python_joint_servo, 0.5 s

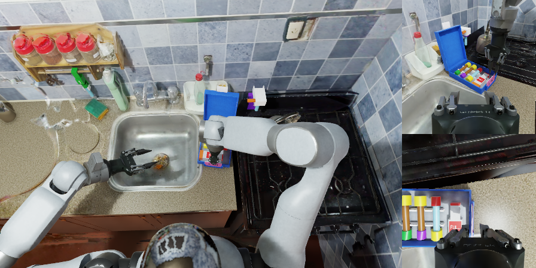R joints -110 -81 62 107 -81 36 28, 404 -86 79, -1 2 -100, -99 17 1, 21. L joints 143 -9 -101 -127 -69 25 34, 388 152 196, 41 -77 -50, -88 -47 0, 52. Camera 21 -42 1143, 43 1 -90, -3 -100 -2
right.servo_j([-1.920, -1.407, 1.081, 1.868, -1.421, 0.632, 0.481])
right.gripper.move(0.021)
left.servo_j([2.487, -0.156, -1.758, -2.217, -1.198, 0.431, 0.602])
left.gripper.move(0.052)

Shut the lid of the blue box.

right.servo_j([-1.722, -1.391, 1.066, 1.848, -1.553, 0.575, 0.546])
right.gripper.move(0.022)
